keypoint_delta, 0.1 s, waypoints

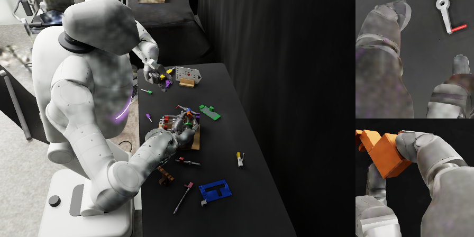R 47 837 805, 11 -7 99, -68 -73 3, 22, tips -44 -80 196, -43 -110 197, -24 -78 97, -5 -82 91, 16 -87 80. L -53 921 1113, 69 44 -58, -54 84 0, 59, tips -52 61 200, -50 131 200, -25 77 99, -5 79 94, 14 83 85. Camera 1058, 0 73 69, 100 0 0

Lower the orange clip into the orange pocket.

R489511491503482496536511496i500500500 L500496516482527521495527500t500501500i500499500
